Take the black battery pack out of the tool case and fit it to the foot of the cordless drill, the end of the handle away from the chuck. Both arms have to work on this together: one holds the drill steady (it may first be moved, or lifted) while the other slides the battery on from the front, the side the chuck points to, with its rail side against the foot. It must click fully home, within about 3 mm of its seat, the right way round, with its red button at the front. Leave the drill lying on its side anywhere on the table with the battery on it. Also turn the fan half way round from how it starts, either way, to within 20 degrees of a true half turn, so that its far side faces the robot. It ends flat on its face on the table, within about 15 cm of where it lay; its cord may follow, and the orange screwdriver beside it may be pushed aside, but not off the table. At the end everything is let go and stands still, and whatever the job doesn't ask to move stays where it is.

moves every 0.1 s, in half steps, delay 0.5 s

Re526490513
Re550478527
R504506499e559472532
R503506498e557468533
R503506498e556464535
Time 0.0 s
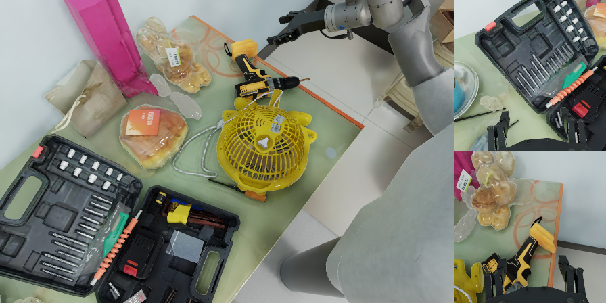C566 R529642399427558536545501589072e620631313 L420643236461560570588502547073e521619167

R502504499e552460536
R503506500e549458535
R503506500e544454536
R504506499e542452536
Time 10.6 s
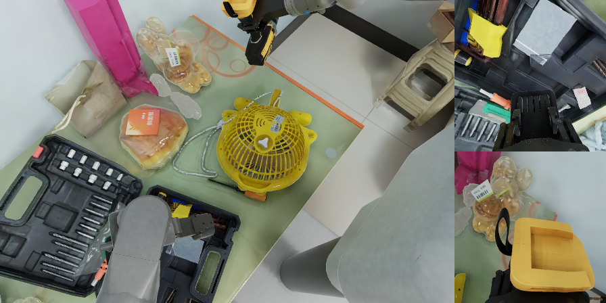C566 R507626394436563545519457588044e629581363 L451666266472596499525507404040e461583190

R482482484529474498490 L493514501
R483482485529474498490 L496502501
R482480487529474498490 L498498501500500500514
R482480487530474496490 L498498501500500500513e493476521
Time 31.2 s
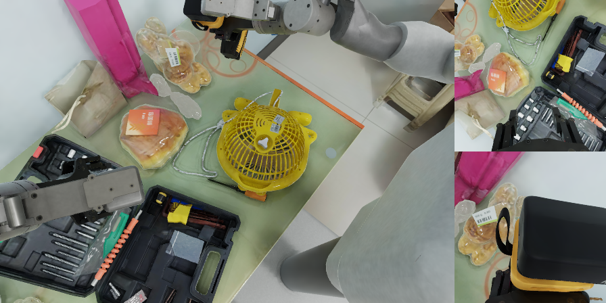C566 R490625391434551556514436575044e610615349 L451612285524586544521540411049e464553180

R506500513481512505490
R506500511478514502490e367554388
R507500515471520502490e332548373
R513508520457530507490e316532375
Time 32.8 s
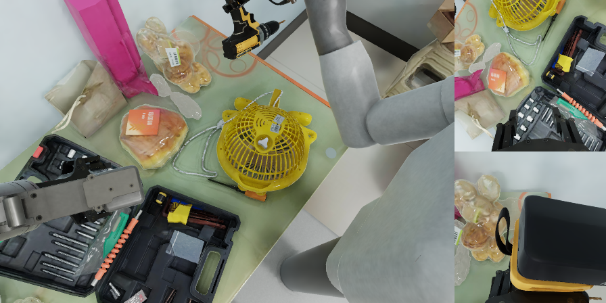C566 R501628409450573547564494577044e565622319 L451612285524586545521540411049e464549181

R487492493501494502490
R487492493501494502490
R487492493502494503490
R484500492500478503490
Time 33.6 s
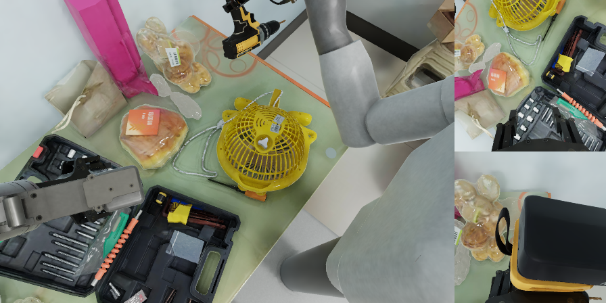C566 R501628409451573547564494577044e566622320 L451612285524586545521540411049e464549181

R496510498502478499490
R487506490498470501490
R491506495498472501490e535484541
R496506501500474500490
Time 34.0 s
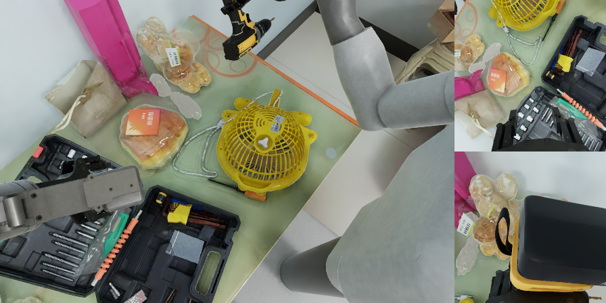C566 R499630408439572533545498589044e576623330 L451612285524586545521540411049e464549181

R493508495498472501490
R491506492497472502490
R493502495498482501490
R495498494500492500490
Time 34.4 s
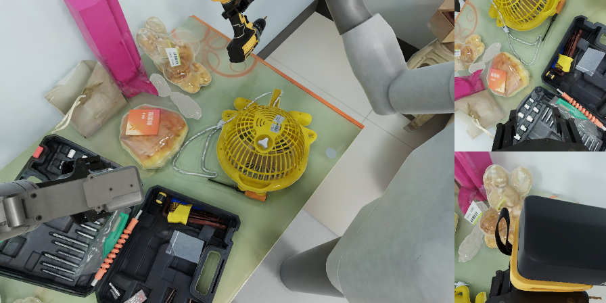C566 R498633409435573522530499595044e583621338 L451612285524586545521540411049e464549181

R493494491
R491492489
R493492491
R494494489
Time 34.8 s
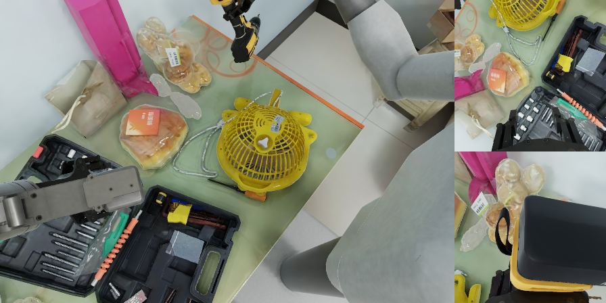C566 R498635409432573511516500599044e587618344 L451612285524586545521540411049e464549181

R494494489
R494494489
R494494489e525492516
R494494489e548482531
Re558474538
R503504498e558468538
R502502496e554464536
Re549458535
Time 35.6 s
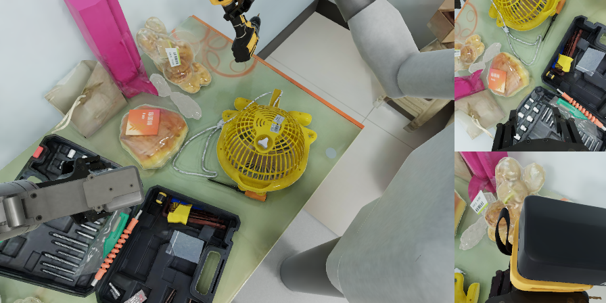C566 R498635409432573510514500599044e589617346 L451612285524586545521540411049e464549181

Re546454535
Re543450535
Re539446533
R501496502e535442531
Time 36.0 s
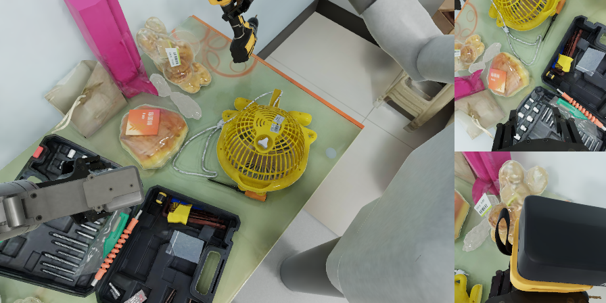C566 R497635409432573509514501599044e599612353 L451612285524586545521540411049e464549181

R501494502e531438529
R500494503e525434528
R498492504e520432525
R499492506e516430523
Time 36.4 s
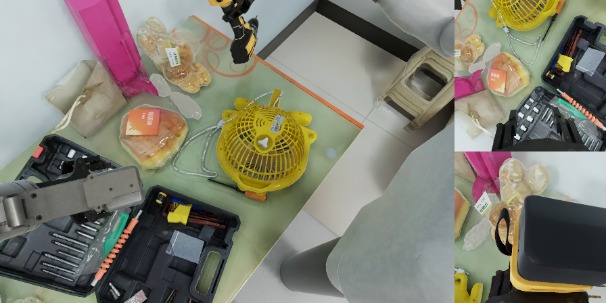C566 R497635408432573509514501599044e608602360 L451612285524586545521540411049e464549181

R501492507e511434520
R500490510
R497488510
R495488507
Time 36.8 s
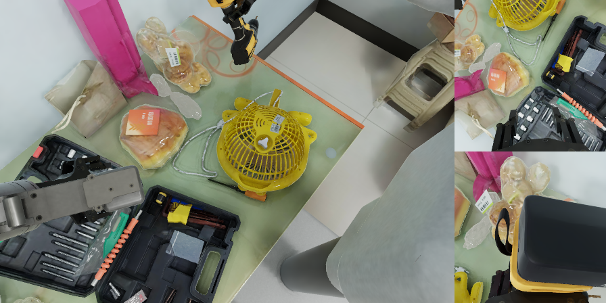C566 R497636408433573508513501599044e613590365 L451612285524586545521540411049e464549181

R495490504
R495492504
R495492504
R495492504
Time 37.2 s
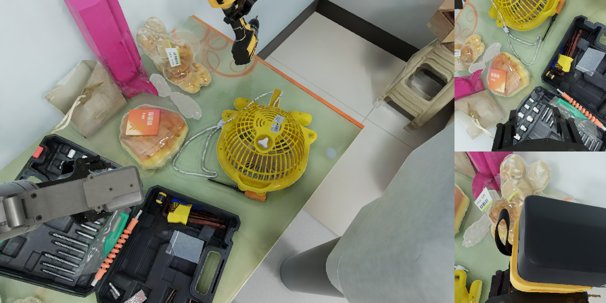C566 R498636408433574509513499599044e615580368 L451612285524586545521540411049e464549181

R495492504
R495502504497514500490
R500512503494528492490
R501522494491532489490
R495522491491530489490
R495522494491530489490
R496522495493532491490
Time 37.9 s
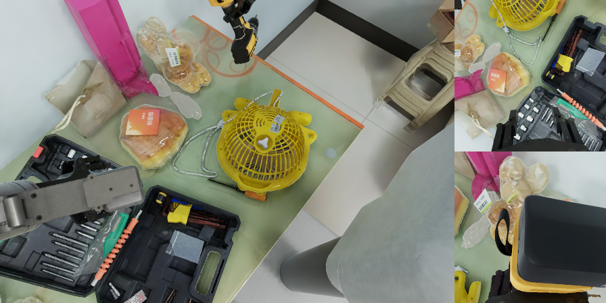C566 R498636409433574511515499599044e615581368 L451612285524586545521540411049e464549181

R499522496491532489490e468516498
R501526494491532489490e464506500
R498524501493532488490
R497526500493532488490
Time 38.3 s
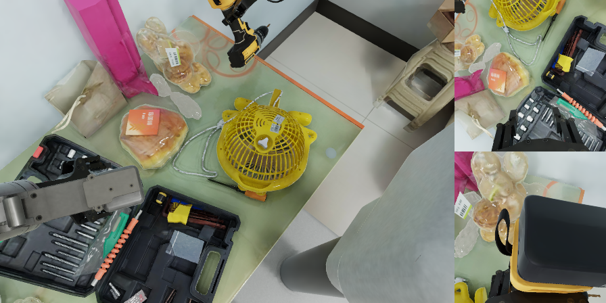C566 R499640409444580521538502592044e611585368 L451612285524586545521540411049e464549181

R496534498491532489490
R496540498491532492490e456504497
R498554497490530490490e458502495
R500562497491526489490
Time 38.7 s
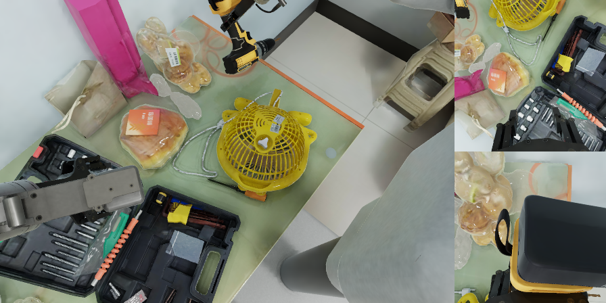C566 R499645409458586529560503580044e604589367 L451612285524586545521540411049e464549181

R496564501492518493490
R494560505495510497490
R494556512498506497490
R491552515
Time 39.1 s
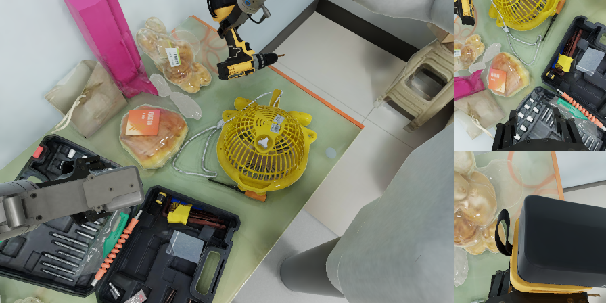C566 R499653409471591531578503563044e595593365 L451612285524586545521540411049e464549181

R490552513
R493556508
R501538502
R504532502
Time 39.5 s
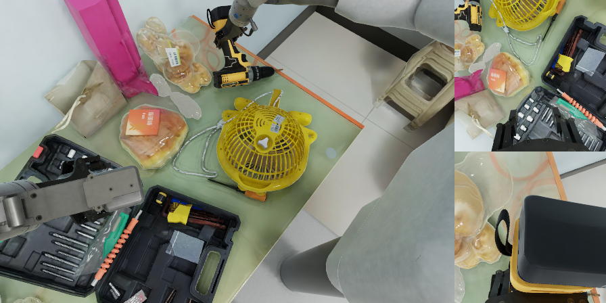C566 R497664410478593530585502553044e587595363 L451612285524586545521540411049e464549181

R500532503
R501534502
R502524499
R502520499
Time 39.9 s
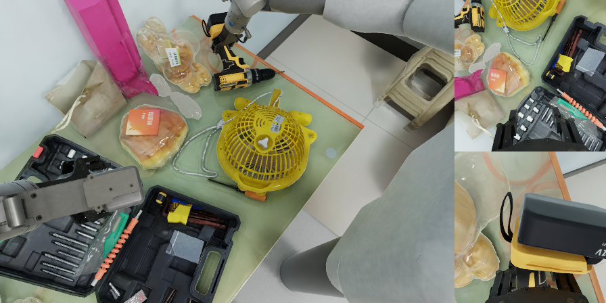C566 R495673413479593530585502552044e582596361 L451612285524586545521540411049e464549181

R502520499
R502520499
R502520499
R502518499
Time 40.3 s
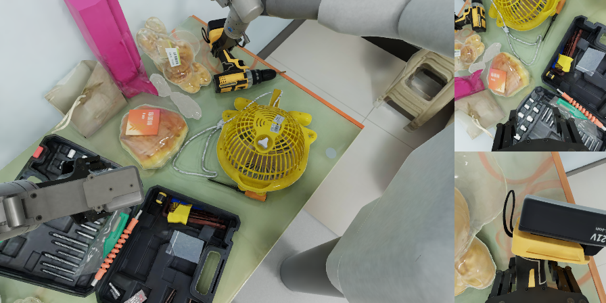C566 R495678414479593530585502552044e579597360 L451612285524586545521540411049e464549181

R502518499
R502516499
R503510498
R503506498
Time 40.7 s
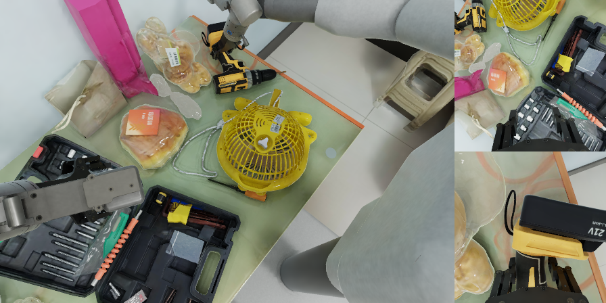C566 R494680415479593530585502552044e577597359 L451612285524586545521540411049e464549181

R503506498
R503506498
R503506498
R503506498
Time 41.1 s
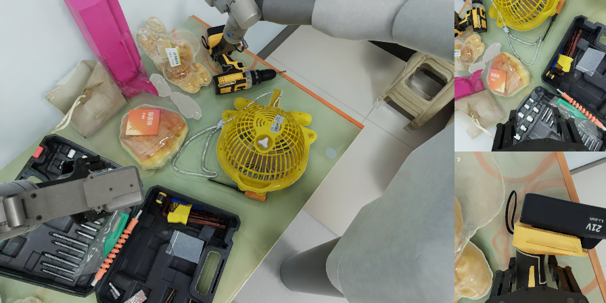C566 R494683415479593530585502552044e576597358 L451612285524586545521540411049e464549181

R503506498
R503506498
R503504498499498498515
R503504498499498498515
R504504499500500500513
R506508498
R507510497
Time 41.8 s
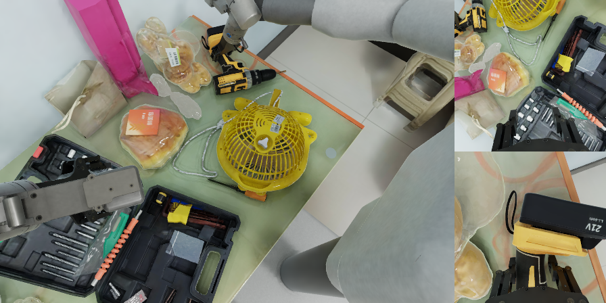C566 R494683415479593530585502553044e576597358 L451612285524586545521540411049e464549181

R507510497
R507508497
R516472485
R523434474
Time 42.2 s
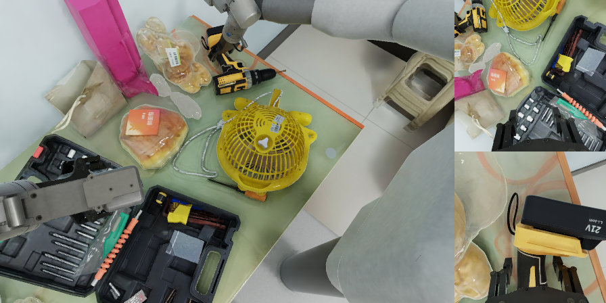C566 R493682415478593531585503553057e576597359 L451612285524586545521540411049e464549181

R522418467499488498500
R524422460499476498500
R527436463500468497500
R528450465499464496500
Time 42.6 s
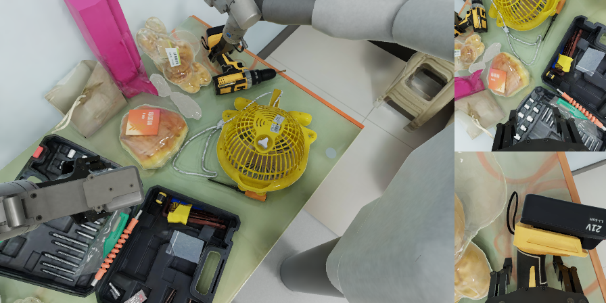C566 R494681414479593530585502553058e577597359 L451612285524586545521540411049e464549181

R525458464496462495500
R525460467499462496500
R525462470499464496500e539452520
R525462467499464496500e536446520
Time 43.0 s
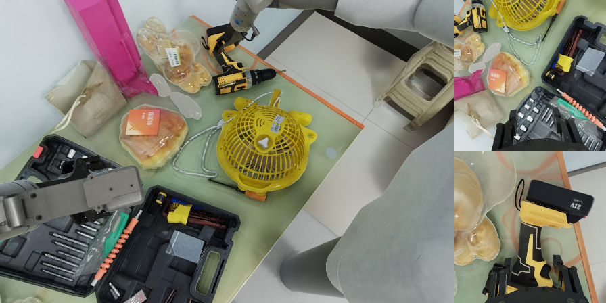C566 R499666408477593528579501562058e589594364 L451612285524586545521540411049e464549181

R528460475502462493500
R528464470501462494500
R526470469501464494500
R528472475504464492500
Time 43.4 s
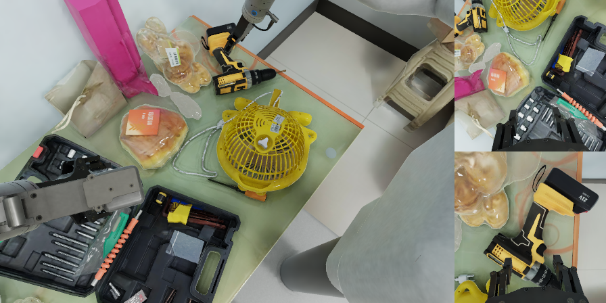C566 R503657400473594519559501581058e598589367 L451612285524586545521540411049e464549181

R526478474503464490500e509430508
R526480474503464490500
R524486476505464491500
R524490473504464489500
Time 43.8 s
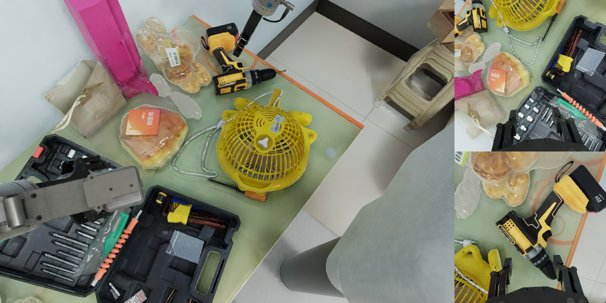C566 R508650393471595511535500594058e604579370 L451612285524586545521540411049e464549181

R523494471504464489500e493444501
R521496475507466489500e490440497
R523498477508464488500
R521500475508464488500
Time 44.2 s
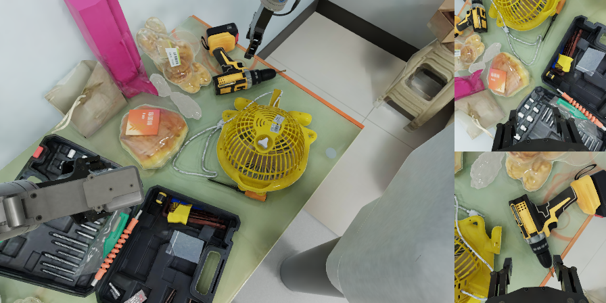C566 R512645388475597505508497600058e606566372 L451612285524586545521540411049e464549181

R520504474507466487500
R519506472506466488500
R520506474507464489500
R521508475508464488500e482466494
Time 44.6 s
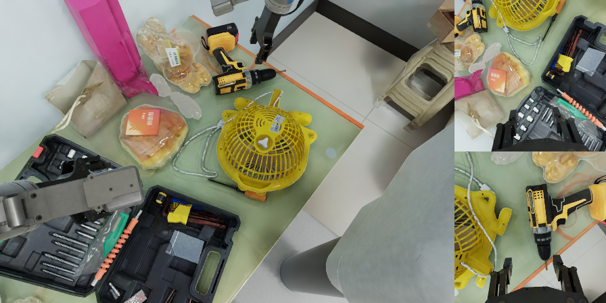C566 R517644382481598503481493598058e605556372 L451612285524586545521540411049e464549181

R522510473507466487496e478468495
R520508474508466488500
R520510474508466488500
R522510473507466487500
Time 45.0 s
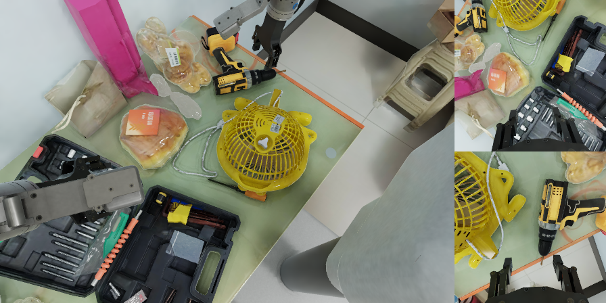C566 R520645377488599504456491589058e602550371 L451612285524586545521540411049e464549181

R520510474507464487500
R520510474508464488500e489500499
R513506482505480493500e500512503
R511508478501484494500
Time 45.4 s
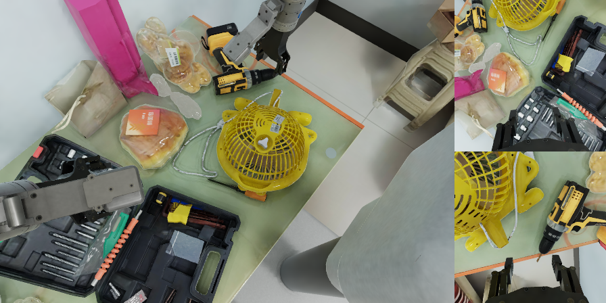C566 R524646372495600508434490575054e599544370 L451612285524586545521540411049e464549181

R513508484504480492500
R513508482504480492500
R508504488503488495500e501514504
R508504491502490496500e504518505
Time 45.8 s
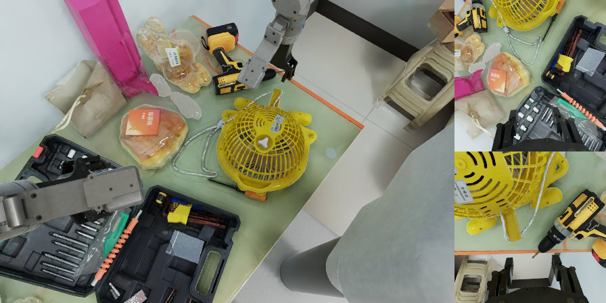C566 R527648367500599514417492556054e596542369 L451612285524586545521540411049e464549181

R509508485499490496500
R510506487502486496500
R510506487503484495500
R508506488503486495500
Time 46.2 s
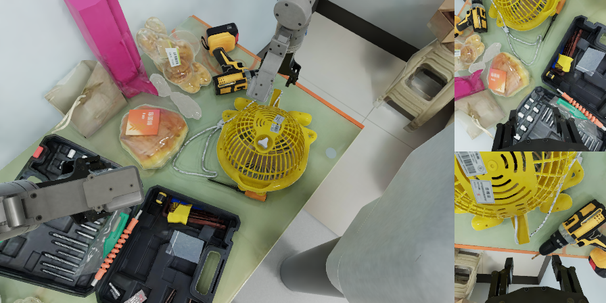C566 R529648365503599517410495544054e594542369 L451612285524586545521540411049e464549181

R507504492502494496500e497508502
R505502496e502510503
R502504496
hold
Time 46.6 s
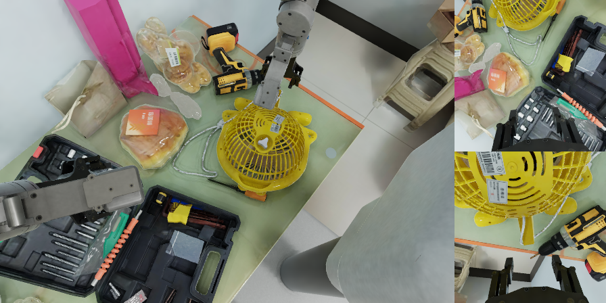C566 R530649363504598519407497536054e594543369 L451612285524586545521540411049e464549181

hold
R497528505500494500500
R492550512500490500500
R499542508499494498500
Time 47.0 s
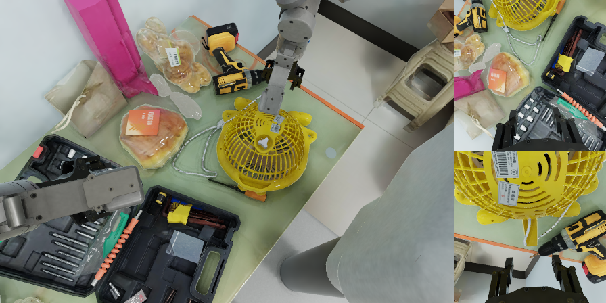C566 R531649362505598520405498532054e593543369 L451612285524586545521540411049e464549181

R502536506499496498500
R499536508e499534506
R502536506e501538507
R503526500499500498500
R501520502
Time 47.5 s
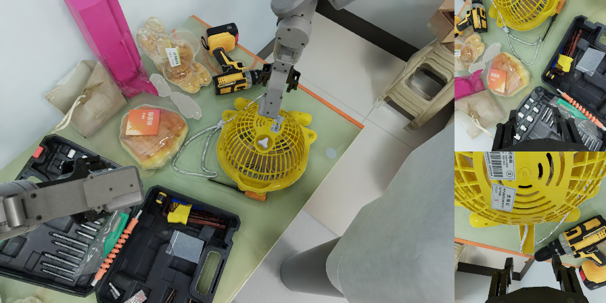C566 R530655363503598520404498528054e592546370 L451612285524586545521540411049e464549181

R500518503
R501516502
R504516502e505520503
R502516503e508522504
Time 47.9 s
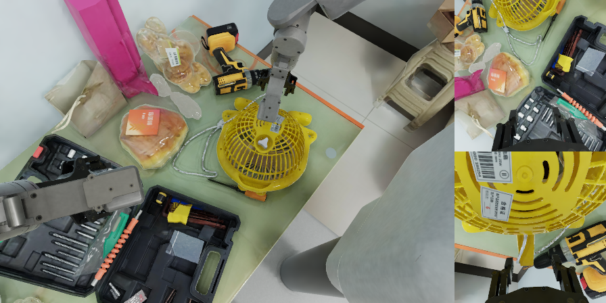C566 R530661365503598521403498526054e591551371 L451612285524586545521540411049e464549181

R504518499
R503514500
R500506500
hold
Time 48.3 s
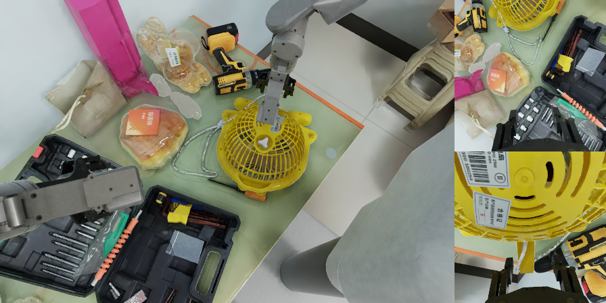C566 R529664365503598521403498525054e590553371 L451612285524586545521540411049e464549181

R500502500498500501460
R500502500498500501460
R500502500500500500460
R500502500500500500479
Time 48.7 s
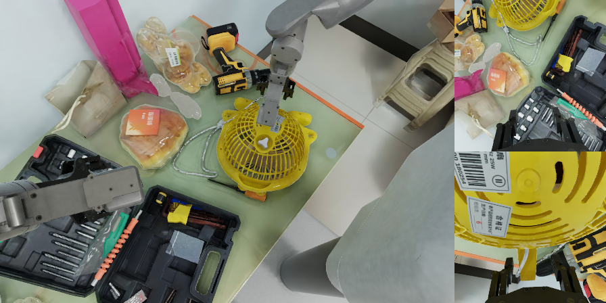C566 R530666366504598521403498525054e591556371 L451612285524586545521540411049e464549181

R500502500500500500479
R500502500500500500479
hold
hold
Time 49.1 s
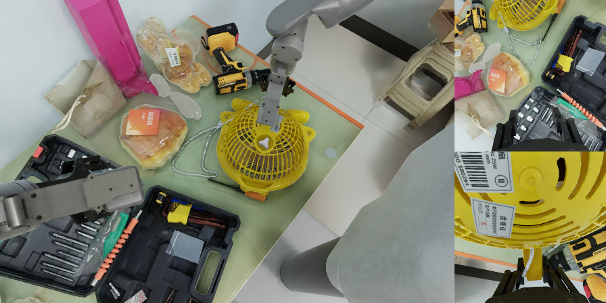C566 R530667366503598520403498525022e591556371 L451612285524586545521540411049e464549181

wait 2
R502500499500484500490
R502500496500468500490
R507502492502462499490
R507502492502462499490
R501500492500462497490e515504503
R495500491500462497490e512510503
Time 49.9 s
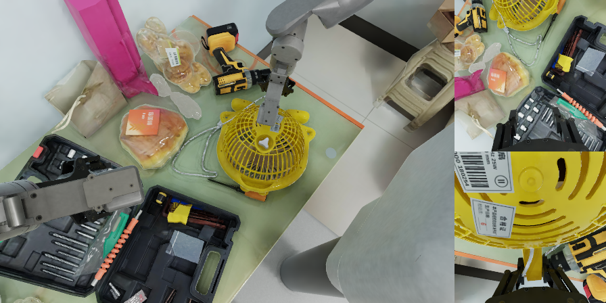C566 R529667366503598520403498523022e591556371 L451612285524586545521540411049e464549181

R483502488499462498490
R476502489499462498490
R474500490500462500490
R477500490500462500490e494506499
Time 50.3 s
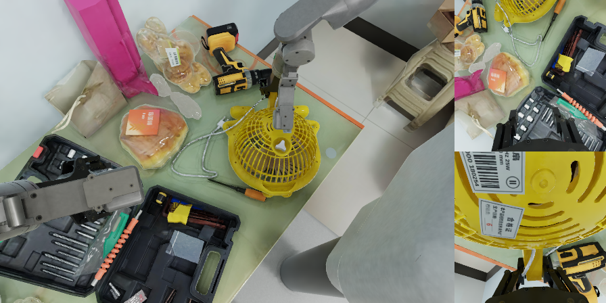C566 R529667365496598522400498495022e592554371 L451612285524586545521540411049e464549181

R477500487502464499490e496510501
R478500485502464499490
R475500482500462500490
R475500482500462500490
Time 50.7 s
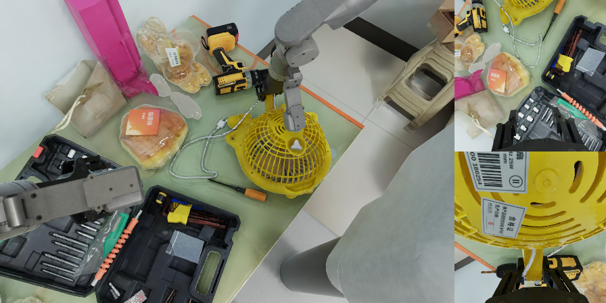C566 R524667363491598520406498467022e592555371 L451612285524586545521540411049e464549181

R477500480502462499490
R478498479502462499490
R480498478502462499490e492508499
R481498477502462499490e493510501
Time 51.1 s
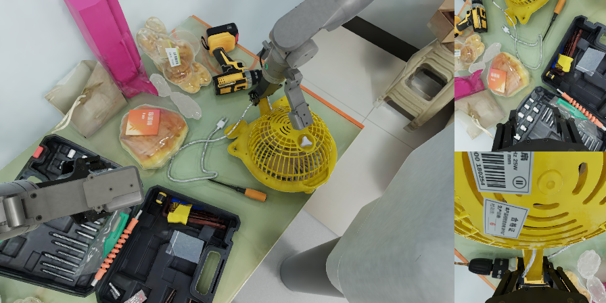C566 R519666360485597517419498442022e590555371 L451612285524586545521540411049e464549181

R483500470500464500490
R486500470502462499490
R489500470502460499490
R492500471502462499490
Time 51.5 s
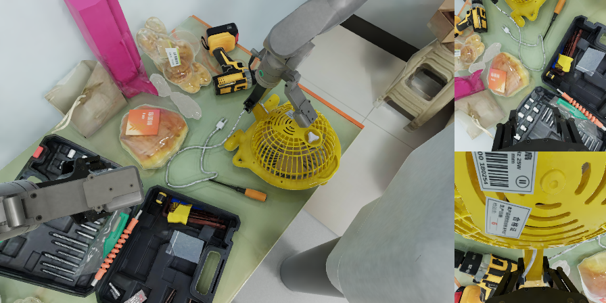C566 R514666355481597513439498421022e586554370 L451612285524586545521540411049e464549181

R496500473502462499490
R496500470500462500490e497504500
R500500472502462499490e500506500
R502500468500462500490
